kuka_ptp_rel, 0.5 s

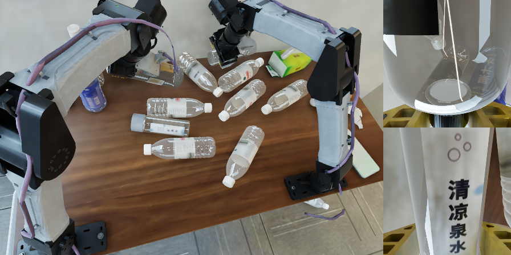R joints 26 130 118 -60 9 102, 474 -165 94, 34 -1 -94, -92 -22 -33, 50. L joints -37 115 108 -66 -32 68, 407 168 177, 52 27 -81, -85 25 -46, 31. Camera -59 136 671, 42 -21 -88, -24 -96 12

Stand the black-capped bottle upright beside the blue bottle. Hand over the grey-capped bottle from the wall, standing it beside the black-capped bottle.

R: PTP_REL {A1 0.16, A2 -0.34, A3 -0.76, A4 0.62, A5 0.37, A6 0.28}
R: GRIP(6.7)
L: PTP_REL {A1 -4.87, A2 -6.11, A3 -0.24, A4 -10.66, A5 -12.31, A6 3.00}
L: GRIP(0.0)
